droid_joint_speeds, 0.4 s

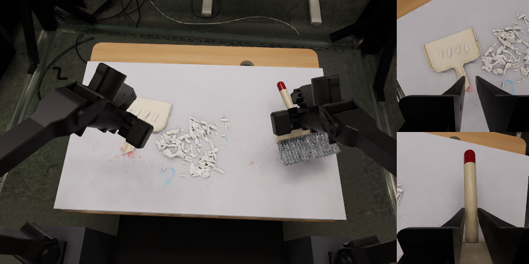R joints 15 95 57 -18 0 -1, 390 -264 77, 53 15 -84, 28 -96 1, 16. L joints -29 91 70 -46 0 1, 321 190 131, 34 -20 -92, -50 -87 0, 16. Camera -1 -1 814, 40 1 -91, 4 -100 0

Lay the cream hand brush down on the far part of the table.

[0.13, 0.77, 1.04, -0.35, -0.43, -0.64, 1.00, 0.00, 0.00, 0.00, 0.00, 0.00, 0.00, 0.78]
